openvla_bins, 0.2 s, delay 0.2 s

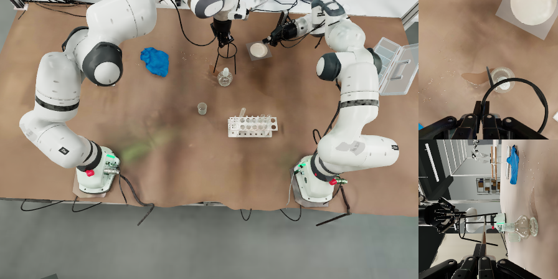R 285 -500 1139, -90 41 -16, -2 32 95, 3. L 56 -436 1022, 3 28 96, 64 73 -23, 6. Camera 1080, 2 -32 -95

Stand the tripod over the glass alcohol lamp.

128 128 128 128 128 128 1 128 128 128 128 128 128 0
